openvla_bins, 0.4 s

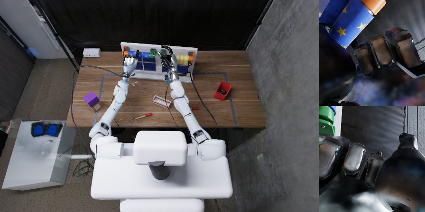R 5 -348 1190, -79 -56 -26, -34 75 -57, 52, tips -28 -130 246, -26 -195 247, -5 -142 145, 20 -138 143, 37 -147 131. L -157 -359 1328, 12 -73 67, 3 -68 -74, 40, tips -45 142 232, -45 193 230, -20 155 132, 0 156 130, 15 166 116. Camera 1308, -2 -46 -89

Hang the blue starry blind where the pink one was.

128 128 128 128 128 128 146 128 128 128 128 128 128 128 128 128 128 128 128 128 128 128 124 128 128 128 128 128 41 128 128 128 128 128 128 128 128 128 128 128 128 128 128 128
